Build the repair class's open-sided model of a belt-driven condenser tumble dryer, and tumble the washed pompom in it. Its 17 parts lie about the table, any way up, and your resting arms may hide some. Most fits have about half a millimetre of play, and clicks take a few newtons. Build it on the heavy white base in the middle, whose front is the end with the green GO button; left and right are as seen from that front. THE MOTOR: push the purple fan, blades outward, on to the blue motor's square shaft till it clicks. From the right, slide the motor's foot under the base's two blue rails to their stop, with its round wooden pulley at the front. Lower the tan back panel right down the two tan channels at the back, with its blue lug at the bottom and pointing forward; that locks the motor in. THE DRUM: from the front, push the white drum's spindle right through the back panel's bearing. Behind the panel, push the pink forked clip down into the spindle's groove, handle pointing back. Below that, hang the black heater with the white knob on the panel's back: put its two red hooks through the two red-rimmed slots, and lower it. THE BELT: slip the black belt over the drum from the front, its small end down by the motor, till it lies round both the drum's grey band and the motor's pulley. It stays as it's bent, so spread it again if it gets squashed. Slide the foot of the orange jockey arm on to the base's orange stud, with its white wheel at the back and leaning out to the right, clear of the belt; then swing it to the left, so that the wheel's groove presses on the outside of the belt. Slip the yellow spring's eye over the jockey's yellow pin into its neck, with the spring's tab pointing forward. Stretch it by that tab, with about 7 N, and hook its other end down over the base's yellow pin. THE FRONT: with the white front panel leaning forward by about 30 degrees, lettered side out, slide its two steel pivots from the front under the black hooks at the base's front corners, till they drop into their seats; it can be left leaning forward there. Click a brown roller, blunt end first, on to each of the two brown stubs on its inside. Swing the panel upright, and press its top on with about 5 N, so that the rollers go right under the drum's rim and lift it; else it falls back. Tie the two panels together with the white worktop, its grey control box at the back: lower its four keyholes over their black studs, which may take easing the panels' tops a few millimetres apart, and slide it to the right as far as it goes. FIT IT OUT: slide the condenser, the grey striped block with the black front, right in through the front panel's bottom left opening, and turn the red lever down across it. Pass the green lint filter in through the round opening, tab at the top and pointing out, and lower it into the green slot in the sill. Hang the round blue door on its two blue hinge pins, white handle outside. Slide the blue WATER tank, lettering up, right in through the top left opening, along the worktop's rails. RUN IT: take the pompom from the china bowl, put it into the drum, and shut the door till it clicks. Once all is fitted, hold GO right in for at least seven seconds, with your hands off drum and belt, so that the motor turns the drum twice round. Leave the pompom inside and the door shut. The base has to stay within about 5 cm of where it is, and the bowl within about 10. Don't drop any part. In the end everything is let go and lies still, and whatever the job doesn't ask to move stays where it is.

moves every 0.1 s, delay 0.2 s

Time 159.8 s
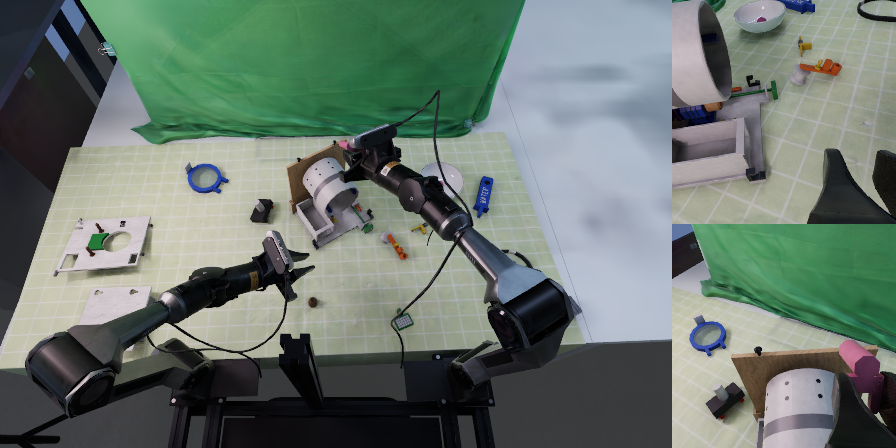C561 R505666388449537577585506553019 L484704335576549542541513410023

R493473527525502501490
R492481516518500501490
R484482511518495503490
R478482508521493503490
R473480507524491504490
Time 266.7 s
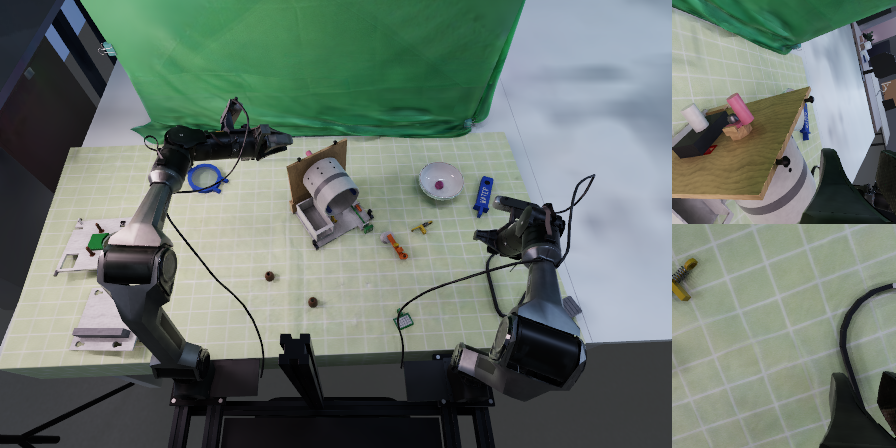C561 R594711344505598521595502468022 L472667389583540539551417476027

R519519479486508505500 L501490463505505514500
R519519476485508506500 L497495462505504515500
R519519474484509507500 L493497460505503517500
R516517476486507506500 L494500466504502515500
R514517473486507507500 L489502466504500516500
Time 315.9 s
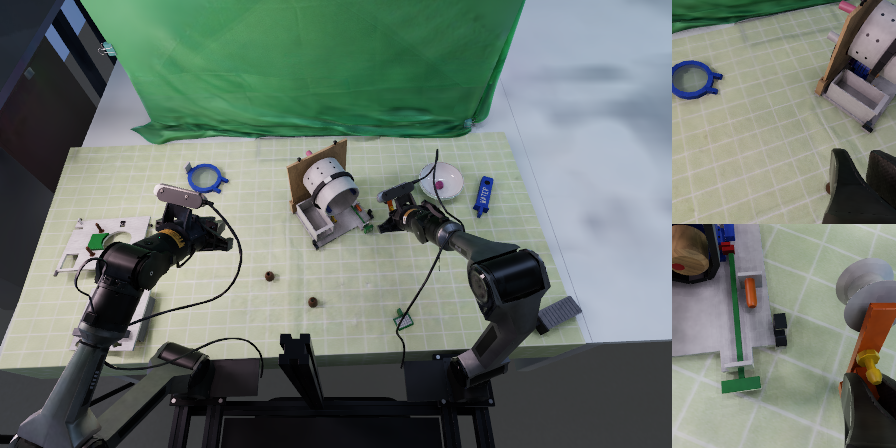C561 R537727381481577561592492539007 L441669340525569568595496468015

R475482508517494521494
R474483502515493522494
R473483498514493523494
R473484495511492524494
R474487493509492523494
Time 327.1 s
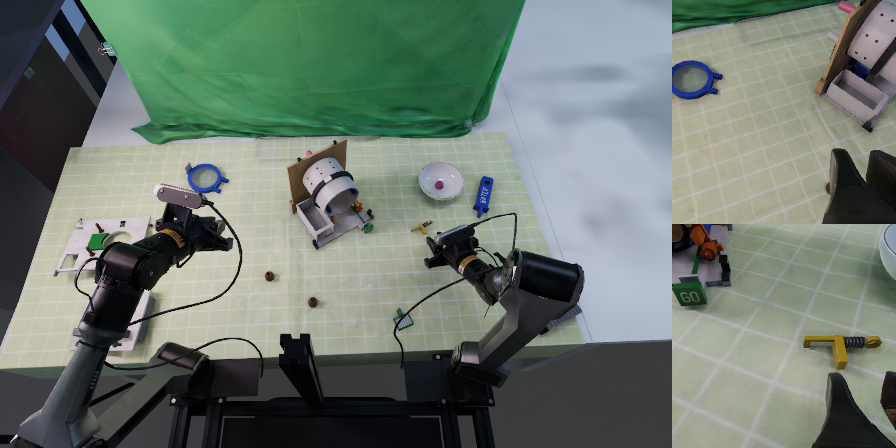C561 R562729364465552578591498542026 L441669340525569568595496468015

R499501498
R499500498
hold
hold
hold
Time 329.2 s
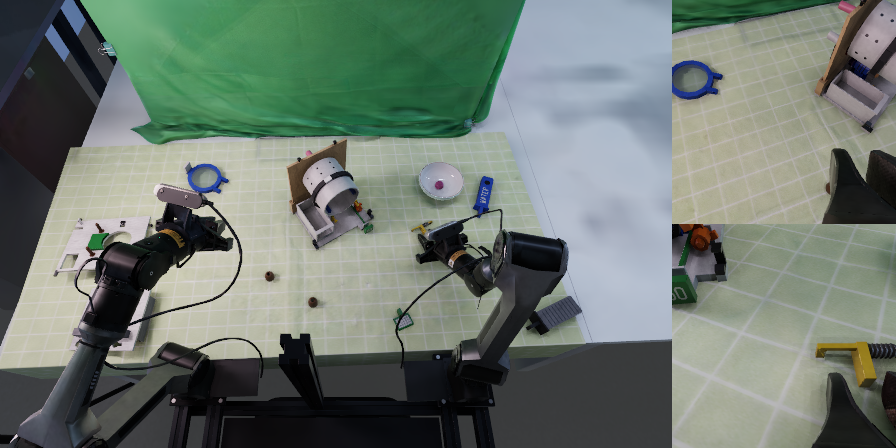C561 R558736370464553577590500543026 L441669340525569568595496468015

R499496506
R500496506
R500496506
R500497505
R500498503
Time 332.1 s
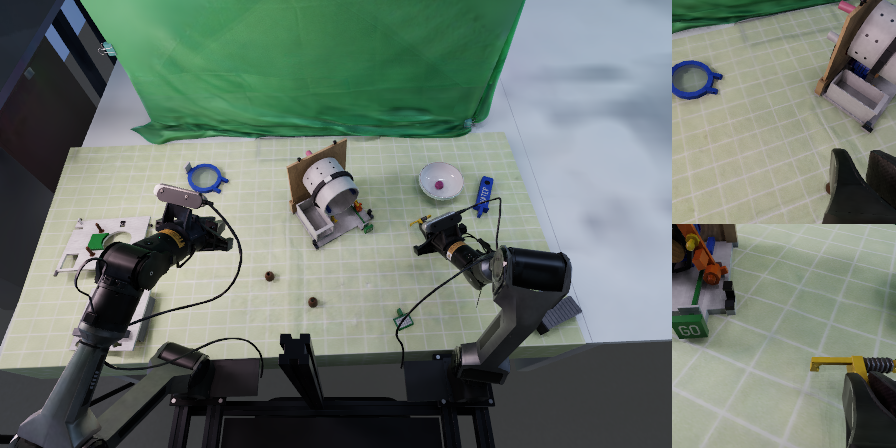C561 R553726373464551578589495545006 L441669340525569568595496468015

R465482508505499496496
R463484505505499497496
R461486502504499497496
R460489498502498498496
R460491496
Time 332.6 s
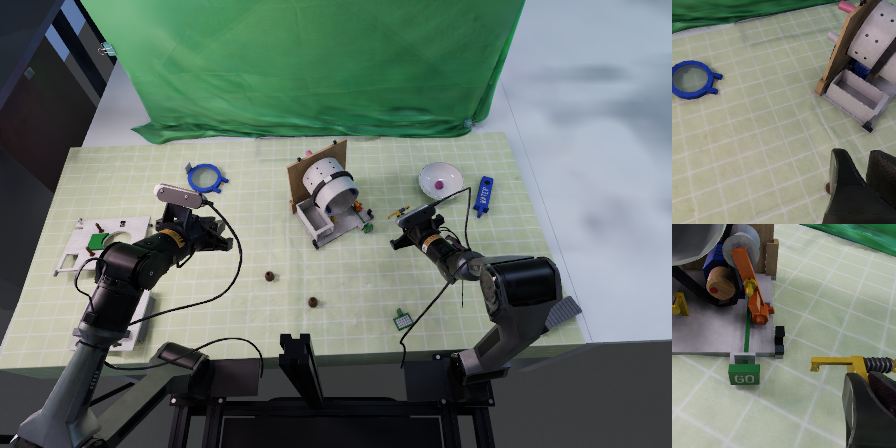C561 R537721375463548580587487548006 L441669340525569568595496468015

R460493494500498499496
R461496492500497499496
R465499492499497499496
R470501493
R481503497
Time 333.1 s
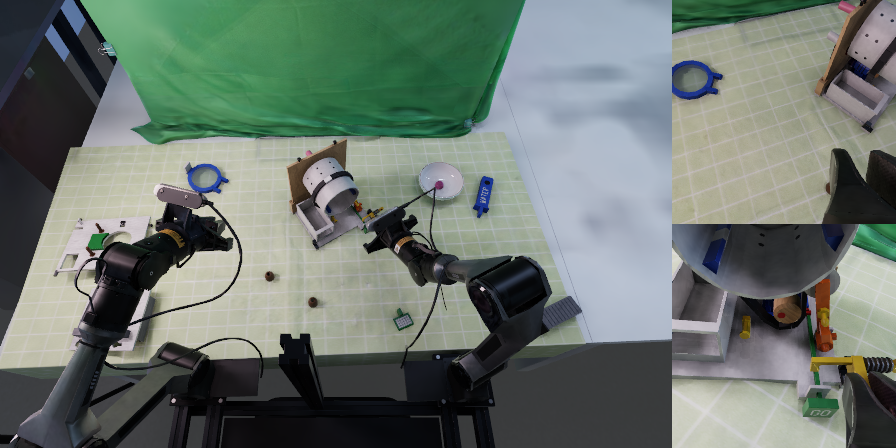C561 R520719371460548578584485552006 L441669340525569568595496468015

R486506503498500500496
R488508507
R488508508
R491506506
R493504506
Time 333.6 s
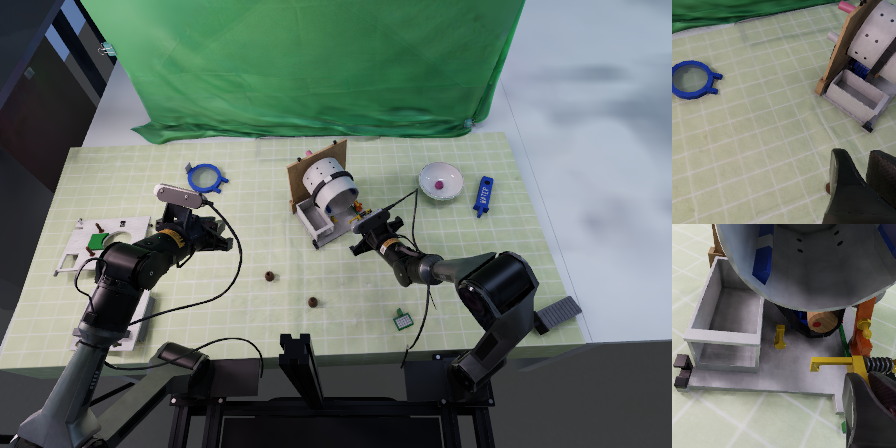C561 R514721372460549577584485553006 L441669340525569568595496468015

R494503508
R494503509
R494502509
R494502509
R495501508
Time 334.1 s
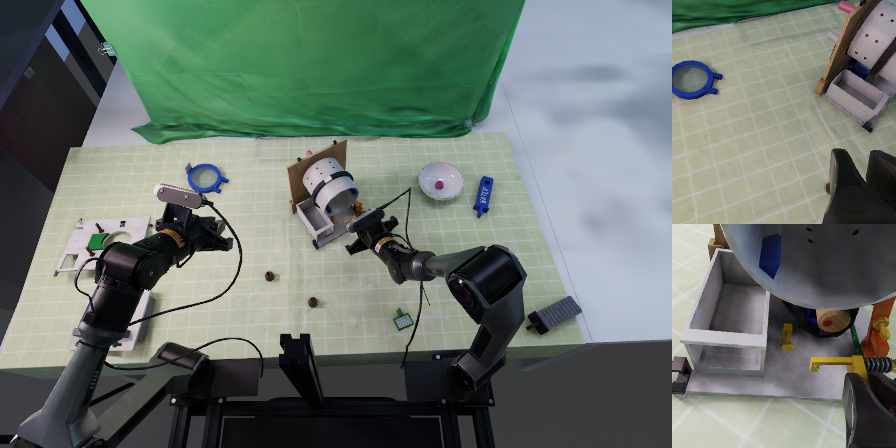C561 R512724374460550577584486553006 L441669340525569568595496468015

R496499506
R497498505
R498498504
R498498503
R498497503
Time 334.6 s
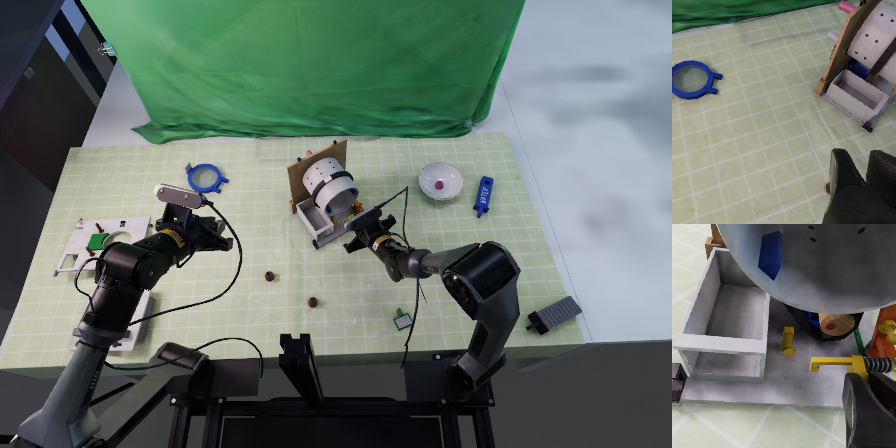C561 R511725375460550577584485553006 L441669340525569568595496468015

R498497503
R498498502
R498499501
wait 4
R498500503499499500496
R496500505
R496501504
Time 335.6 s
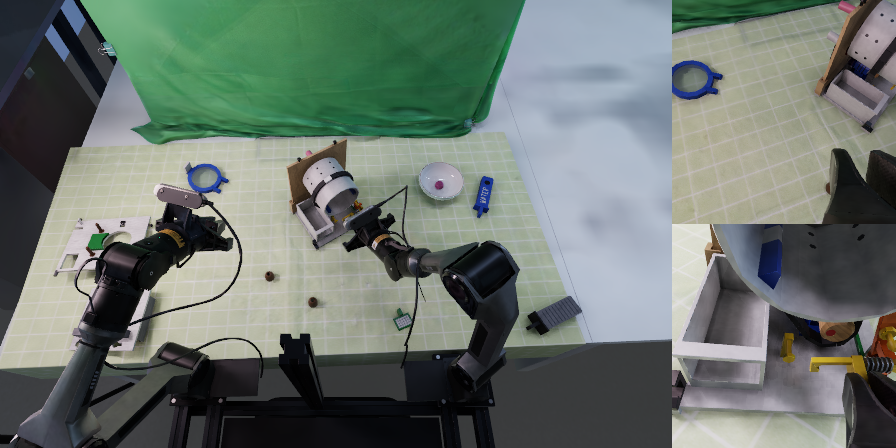C561 R510724376460549577584486553006 L441669340525569568595496468015

R499503503
R500504503
R500503504
R500502505
R499500506
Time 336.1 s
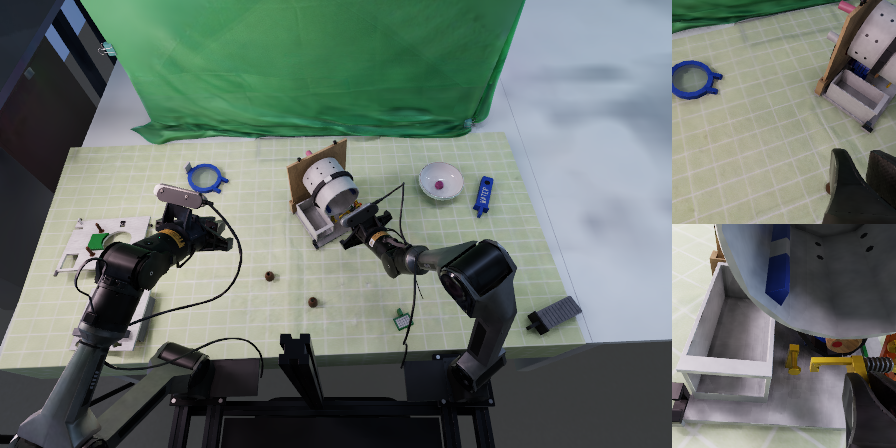C561 R509724377459550576583486554006 L441669340525569568595496468015

R498499507
R498498507
R498497506
R498496506
R498496506
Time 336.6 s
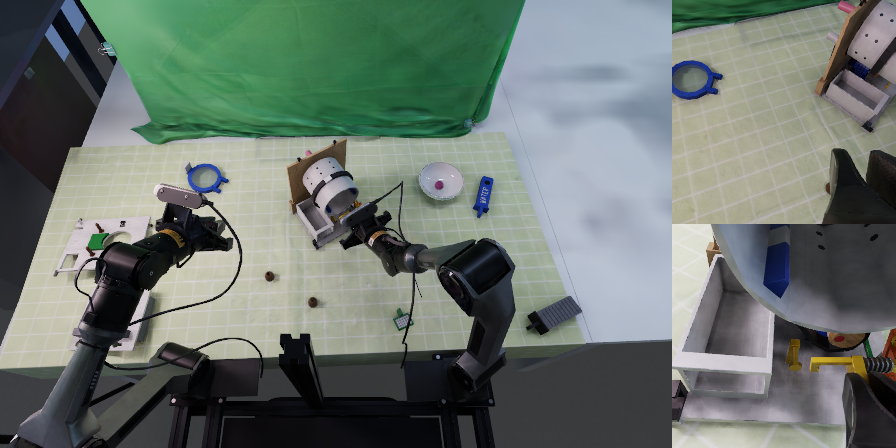C561 R509726378459551576583487554006 L441669340525569568595496468015

R499496505
R499496504
R499497504
R499497503
R499497503
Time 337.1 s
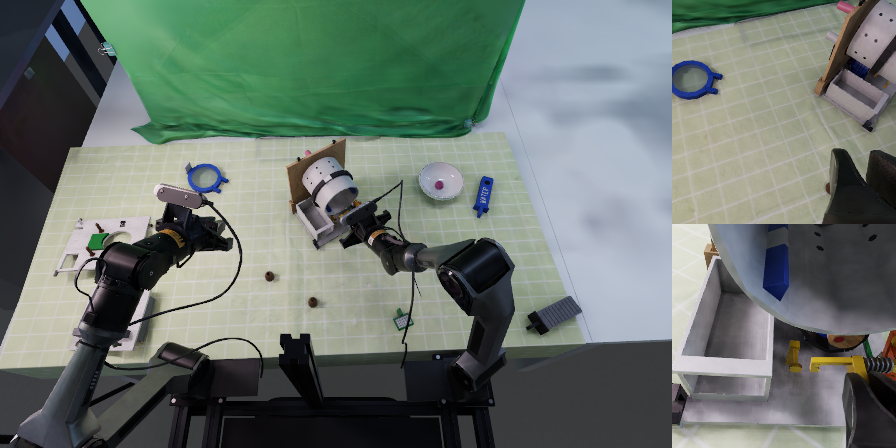C561 R508725378459551576583487554006 L441669340525569568595496468015

R499497502
R500497501
R500498501
R500498500
R500498500
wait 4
R501498499500499500496
R503498498500498500496
R505498496
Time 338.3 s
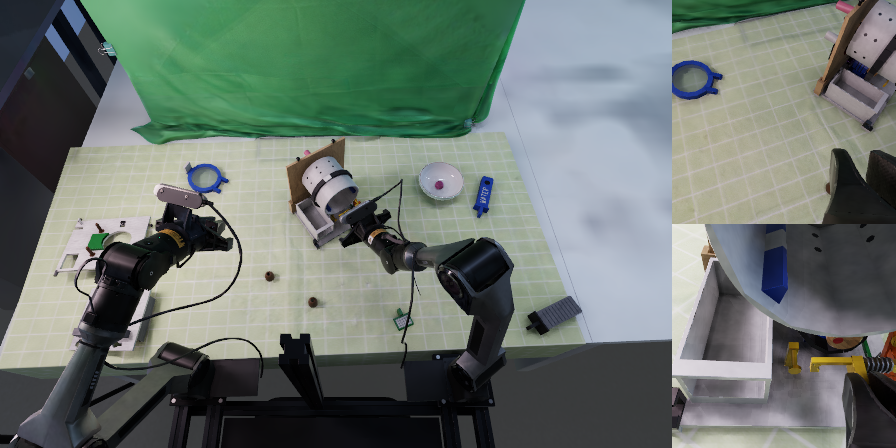C561 R508725379459551576583487554006 L441669340525569568595496468015

R506498495500498501496
R505499495
R504500495
R504501495
R504502495
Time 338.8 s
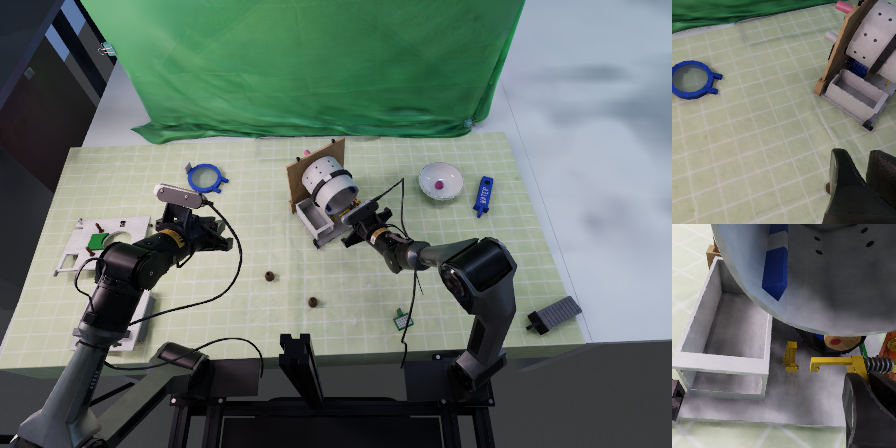C561 R509725379457550575581485557006 L441669340525569568595496468015

R504502495
R503502495
R503503495
R503505495
R502506496497500499496
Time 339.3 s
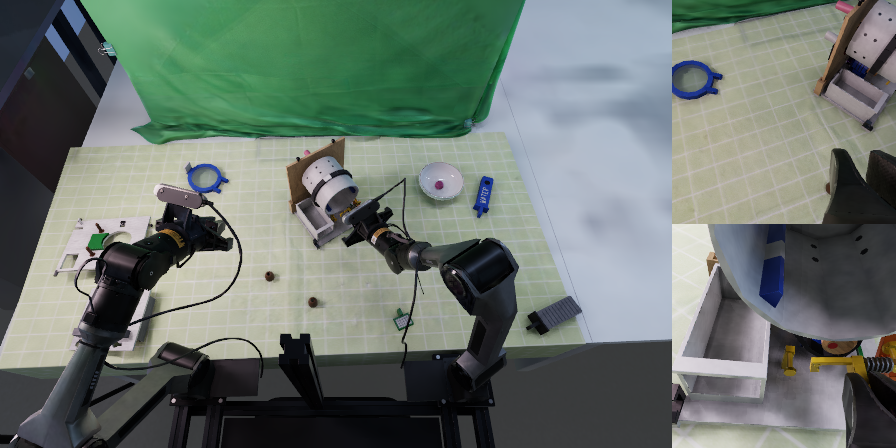C561 R509723379456548576581485556006 L441669340525569568595496468015

R502506497
R501505498
R501505498
R501504498
R501503499
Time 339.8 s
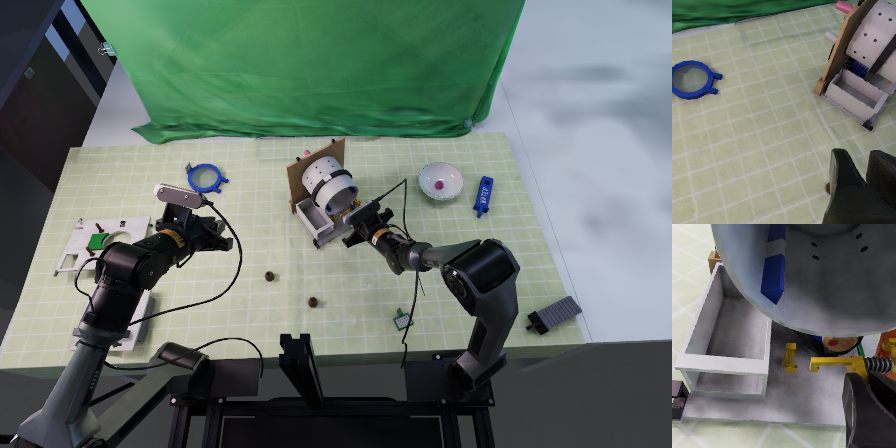C561 R509724378456549575581486557006 L441669340525569568595496468015

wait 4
R501501501
R501502501500501500495
R501501501
hold
hold
hold
R500501502
R499501503
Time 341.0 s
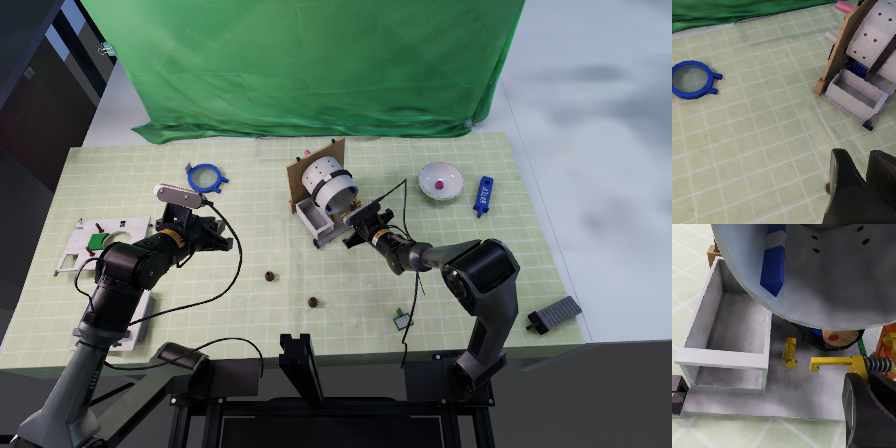C561 R510724378457550575582486556006 L441669340525569568595496468015

R498501504
R497501505
R496499506
R496498507
R496499507
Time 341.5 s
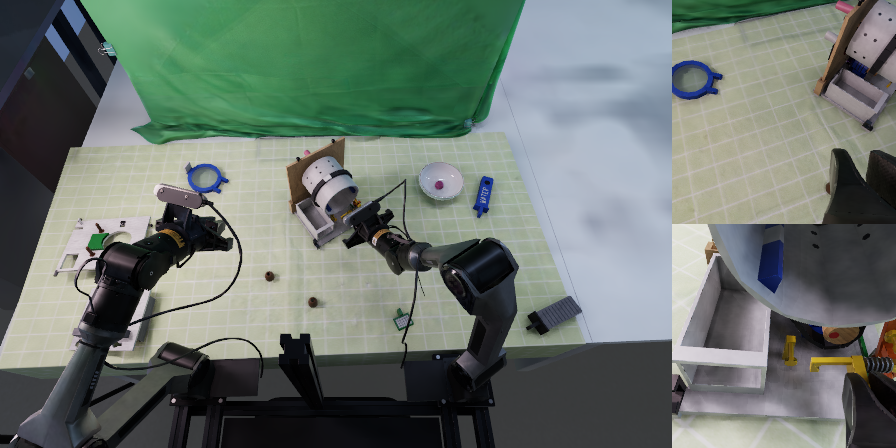C561 R510725378457551575582486556006 L441669340525569568595496468015

R496499507
R496500506
R497499504
R498500503
R498500502
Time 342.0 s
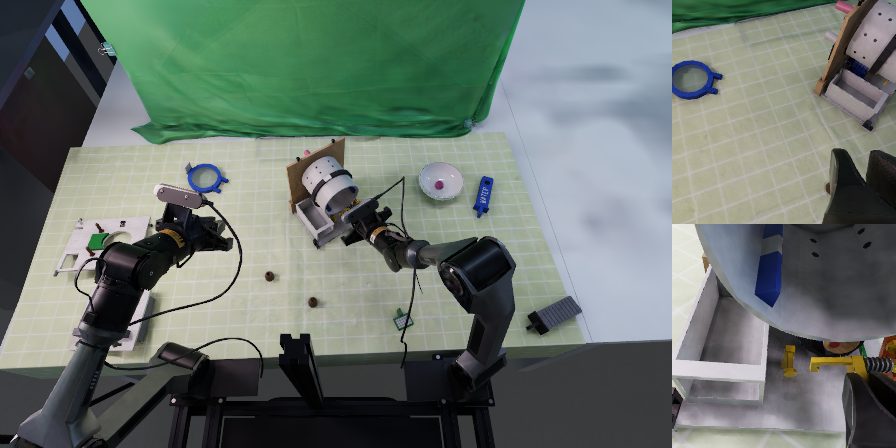C561 R509725380457550575582487556006 L441669340525569568595496468015

R498500502
R498500502
R499500502
hold
hold
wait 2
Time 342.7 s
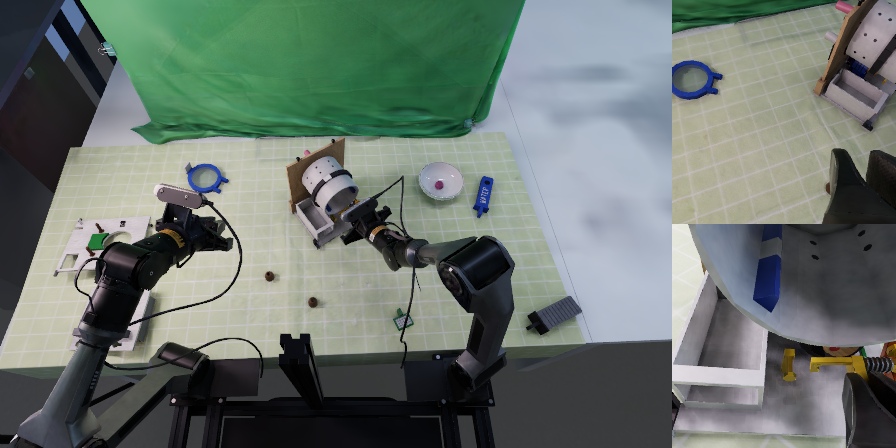C561 R508725381457550575582486556006 L441669340525569568595496468015

R499500502
R498500503
R497500504
R497500504
R494501500500500501495
R491501497499500502495
R490502494499500503495
R488502493499500504495
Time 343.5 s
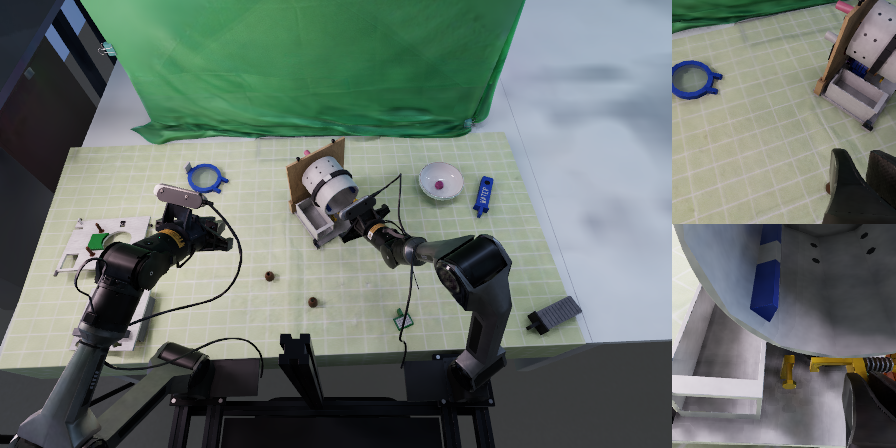C561 R507725382457551575582487555006 L441669340525569568595496468015

R487502492499499503495
R486502491
R485501491
R484500491
R483501489
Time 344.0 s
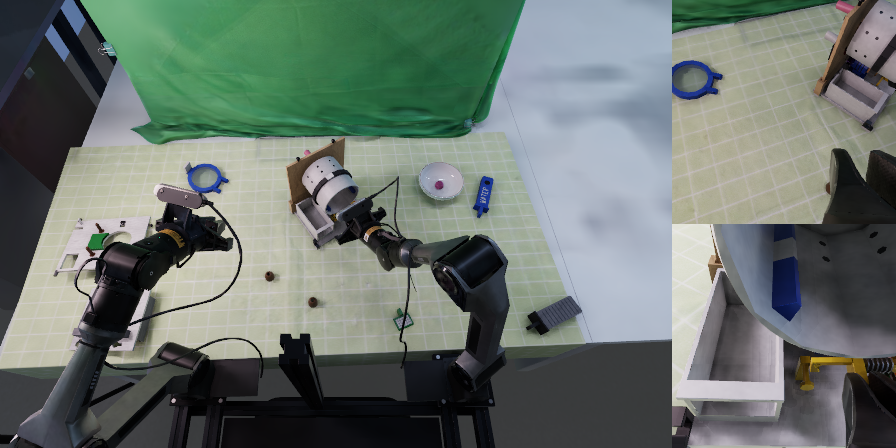C561 R505726380458550575584491554006 L441669340525569568595496468015

R480501487500497500495
R478501485500496500495
R477501484500495499495
R478501485501494499495
R480501486501494498495
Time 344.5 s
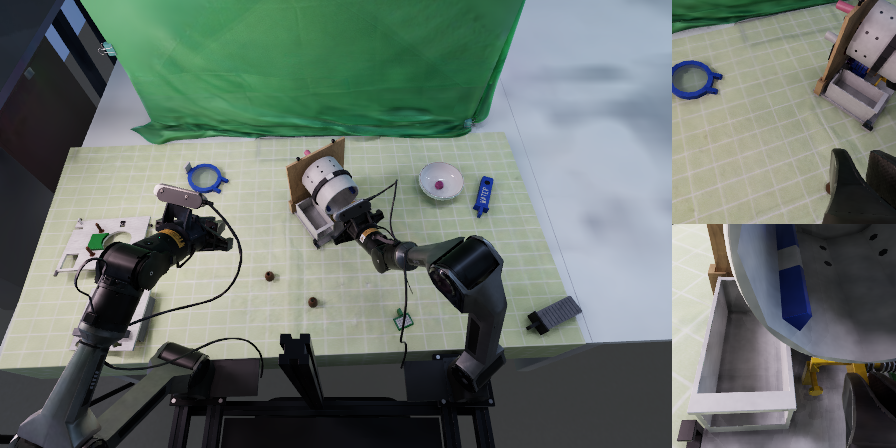C561 R503726380460550577586492550006 L441669340525569568595496468015

R482501487501493498495
R482503487503493495495
R482504487504493493495
R482505487506493491495
R483505487506493490495
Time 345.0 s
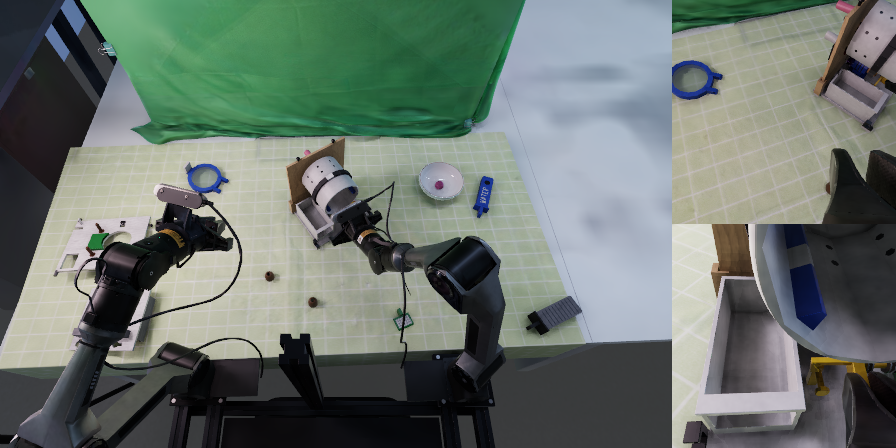C561 R503726380462549578586488549006 L441669340525569568595496468015

R483505487506494489495
R483506487506494489495
R483507488506493488495
R483508488506492487495
R483508488504491488495
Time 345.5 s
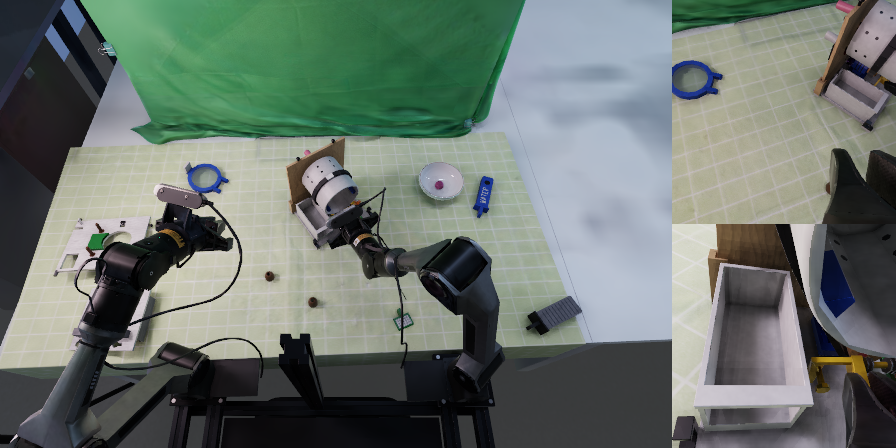C561 R503727379468547583586477546006 L441669340525569568595496468015

R483508489502491490495
R483508489501491492495
R483508488501491493495
R483508488500491493495
R483508489500490493495
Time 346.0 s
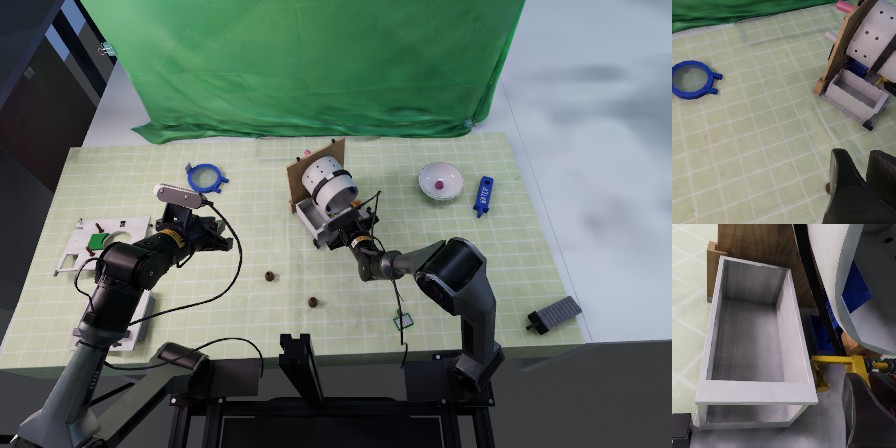C561 R503727379471546584585472545006 L441669340525569568595496468015

R483508489500490493495
R483508488500491494495
R483508488500491494495
R483508489500491494495
R483508489500491494495
R483508488500491494495
R483508488500491494495
R500500500500500500495
hold
R498501499
R498501499
R498501499
R495501497499497500495
R493501495498496501495
R491501494496495502495
R489501492496494502495
R487501491495493503495
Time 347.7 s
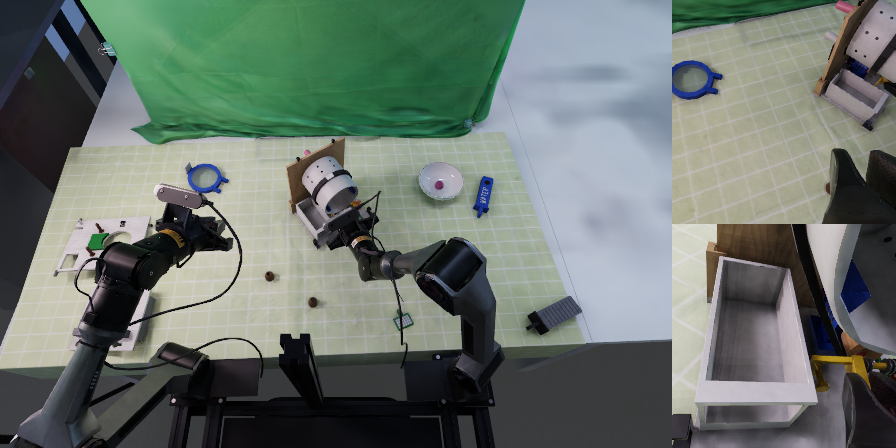C561 R503727379470546584585473545006 L441669340525569568595496468015

R485501489495492503495
R483500487495492503495
R481500485495491503495
R479500484495490503495
R477500483494489503495
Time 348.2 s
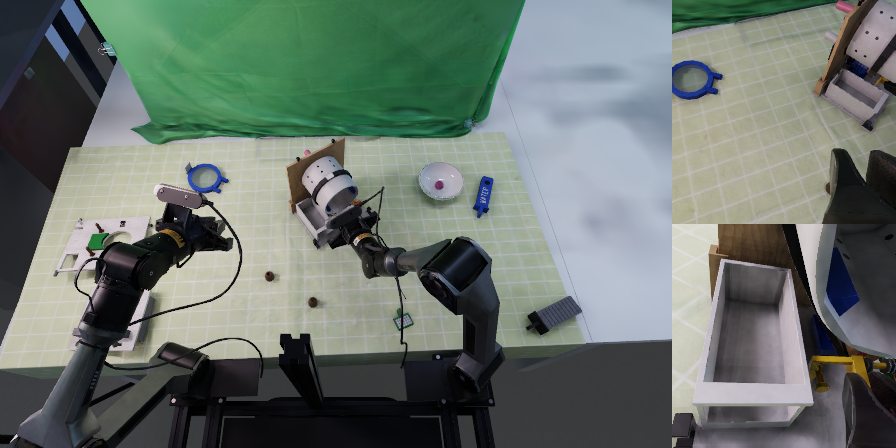C561 R503727379467548581585478548006 L441669340525569568595496468015

R478502483497490499495
R480503484500491496495
R481504485502492493495
R480504485503492491495
R480505485504492491495
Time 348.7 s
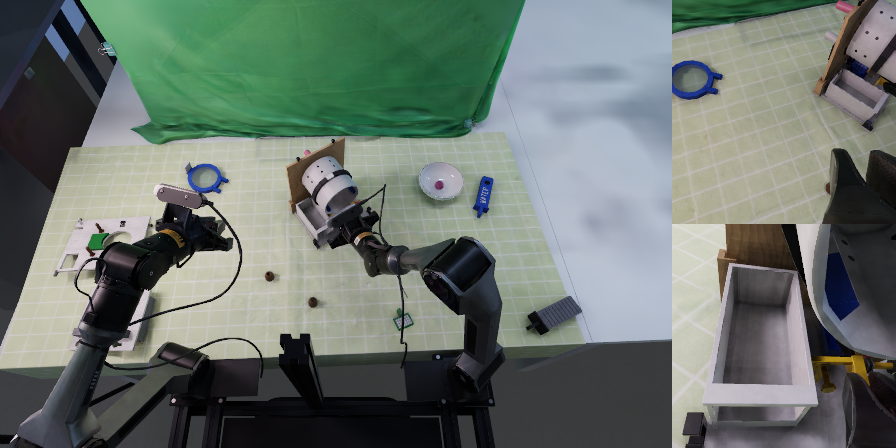C561 R502727379464550579584480550006 L441669340525569568595496468015

R480505485505492491495
R480505485505493491495
R480505485504492491495
R480504485504492491495
R480505485504492491495
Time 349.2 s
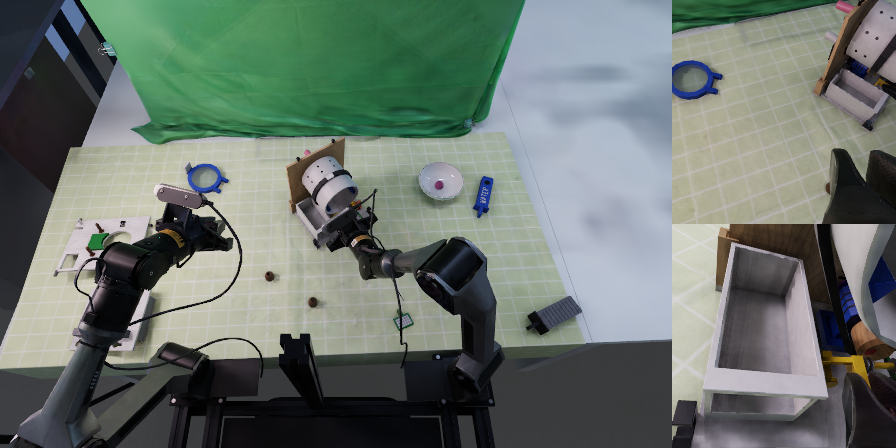C561 R502728379470548583581468548006 L441669340525569568595496468015

R479504485502492493495
R479504485501492495495
R479504485500491495495
R479504485500490495495
R479504485500490495495
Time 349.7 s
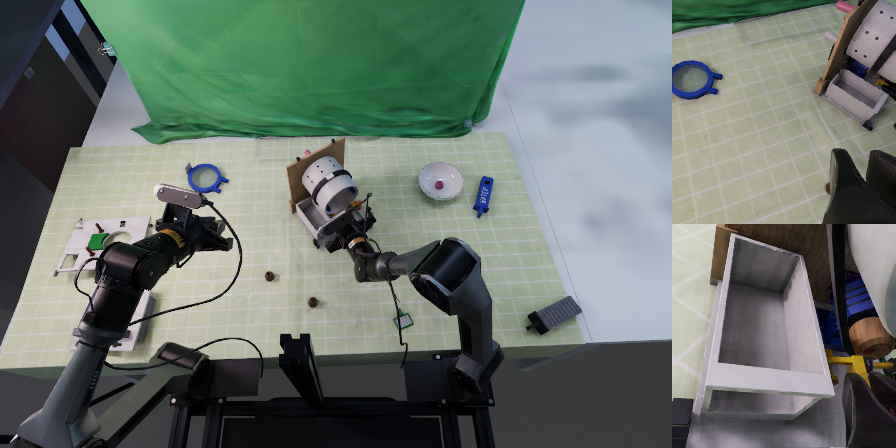C561 R502728379474547585581463546006 L441669340525569568595496468015

R480504485500490495495
R481504486500490495495
R481504486500490495495
R481504486500490495495
R481504486500490495495
R481504486500490496495
R481504486500490496495
R481504486500491496495
R481504486500491496495
R481504486500490496495
R481503486500490496495
R500500500500500500495
hold
R497500498
R497500498
R496501498
R496501498
R498500498499496499495
R500500498499494499495
R503501498499493499495
R504501498498492499495
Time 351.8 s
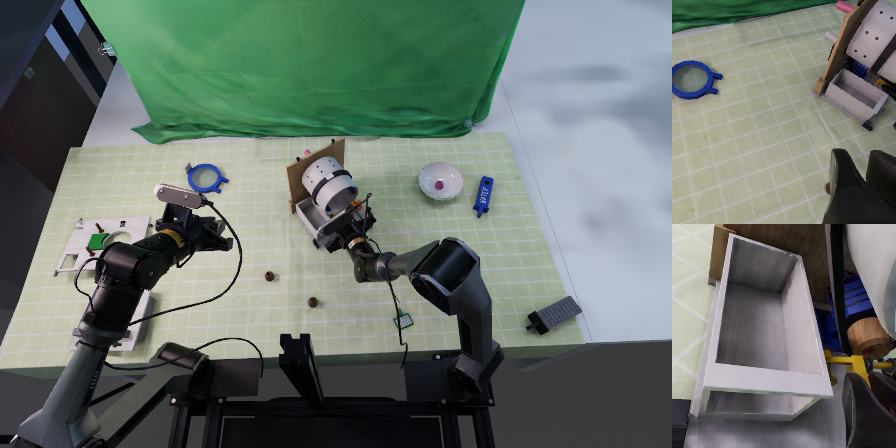C561 R502728379473546584581463546006 L441669340525569568595496468015

R502501498498494499495
R501501498498496500495
hold
hold
hold
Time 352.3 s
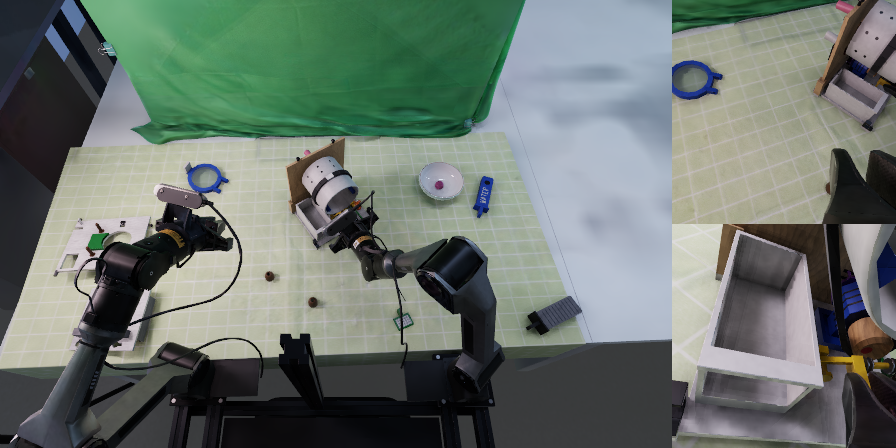C561 R503728379468547582578463551006 L441669340525569568595496468015

hold
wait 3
R498500498500498499514
R495500497500498499508
R496500497
R498500499
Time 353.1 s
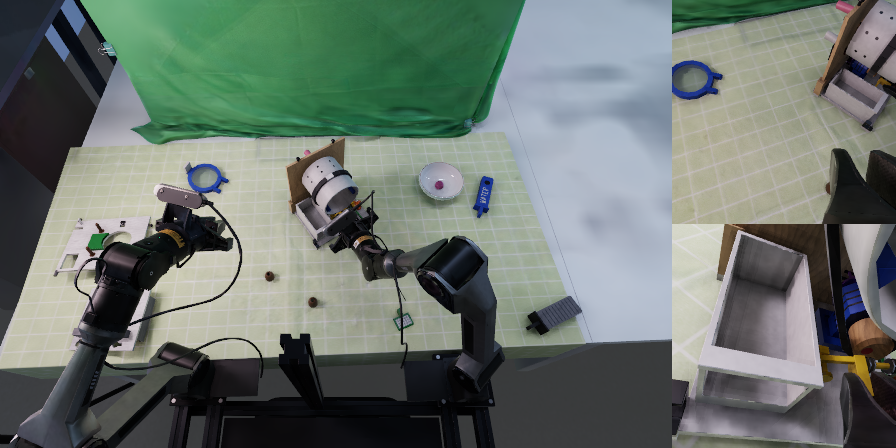C561 R502728379467547582576462553015 L441669340525569568595496468015

R498500499
R498500499
R498500499
R498500499
R498500499
R498500499
R498500499
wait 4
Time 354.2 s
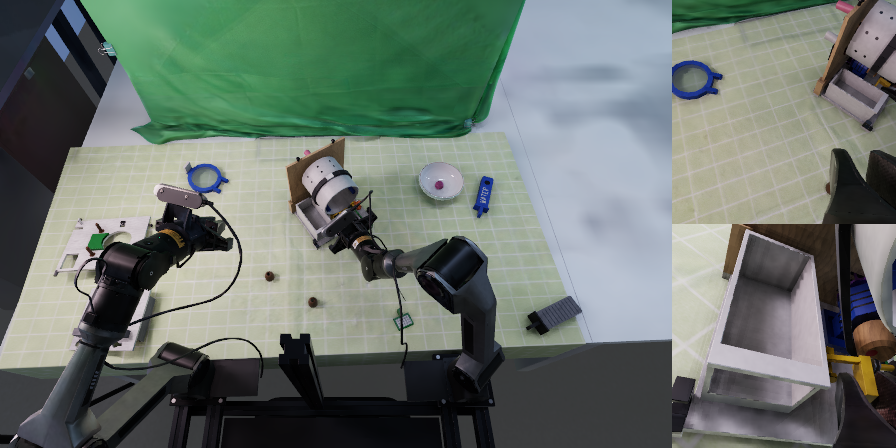C561 R502728379467547582576462553015 L441669340525569568595496468015

R500498496 L497503504499497500500
R501497493 L494505507497494499500
R503494486 L487510513494488499510
R504490479500498499500 L481516518491483499510
R506487475500497499500 L476520521488480499512
R506485474499497499500 L474522521488479499508
R509476479497497504500 L473521518488479499511
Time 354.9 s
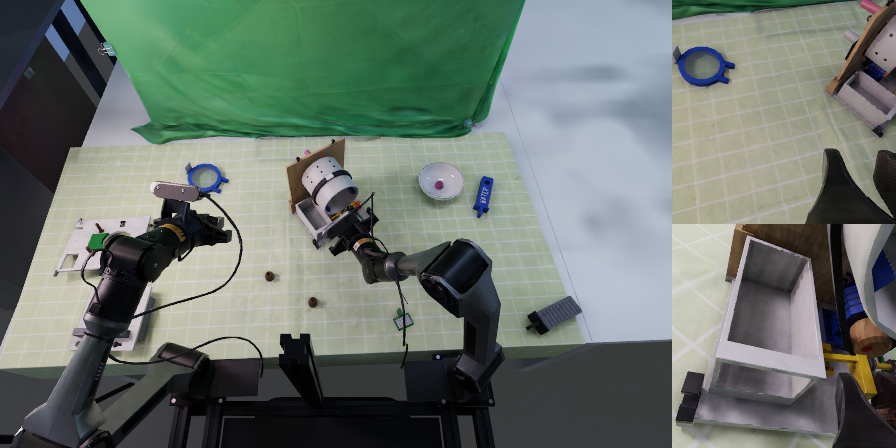C561 R503725375466547582577463553015 L437672344517573566598493483028

R520465493495502510500 L474520516489479499507
R525467504497506510500 L480515511492484499500
R529466507496507511500 L481514509493486499508
R532464506495507511500 L481515509493486500508
R535460506494507512500 L480514509493485500500
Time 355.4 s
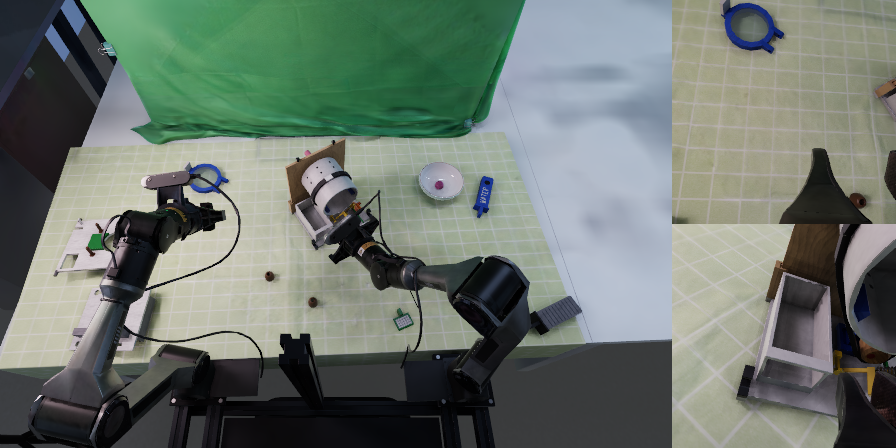C561 R501715366456549575575474561014 L428679351503581558599490509042

R538460504494508511500 L479515509493485500507
R540462503494509510500 L478515508493484500507
R541461502494510509500 L477516508493484500500
R540461499495509509500 L477516507493484500508
R540460497497509509500 L476516506493484501508
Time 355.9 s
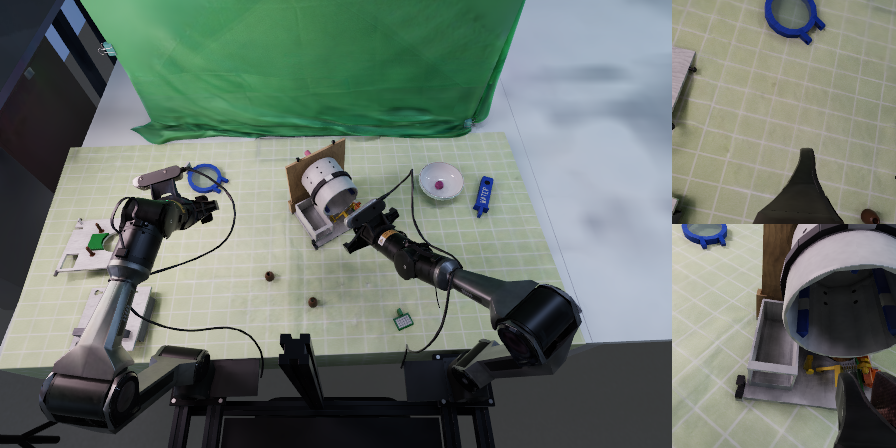C561 R511701364453552571580491560014 L421685354493586551595490530052

R538462495498508509500 L477515505493484501500
R542466495499510508500 L476515504494484501508
R545470494500511506500 L476515504494484501507
R548472493500513505500 L476515504494484501500
R537481496500511503500 L483511502495489501500
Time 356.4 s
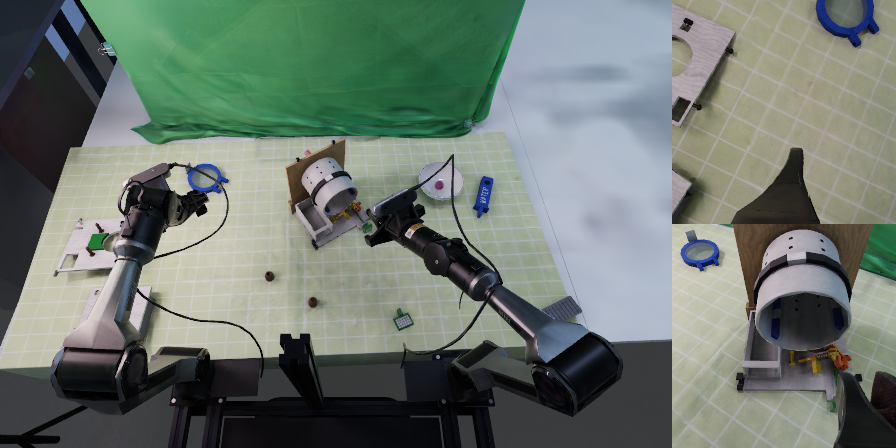C561 R522688359453552571584502554014 L412690357483589542587493549067

R537483494500512502500 L482511501495488501500
R540482491500513502500 L479513500495487501500
R545479488500515503500 L476515501495485502500
R547479484499516503500 L475516500495484502500
R546480482499517502500 L474515500494483502500
